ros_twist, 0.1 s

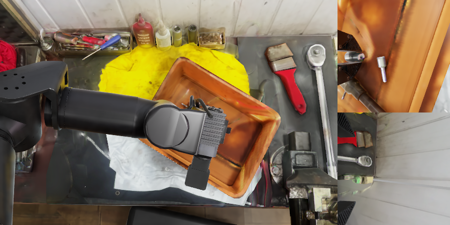R 487 -331 219, 81 21 -55, 27 -96 2, 103. L 384 12 34, 37 -1 -93, 4 100 0, 19. Camera 152 32 866, 27 10 -96, 22 -97 -4

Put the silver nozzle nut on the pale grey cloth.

right_twist: {linear: {x: 0.000, y: 0.000, z: 0.000}, angular: {x: 0.00, y: 0.00, z: 0.00}}
right_gripper: {position: 0.103}
left_twist: {linear: {x: -0.036, y: 0.046, z: 0.178}, angular: {x: 0.00, y: 0.00, z: 0.00}}
left_gripper: {position: 0.007}
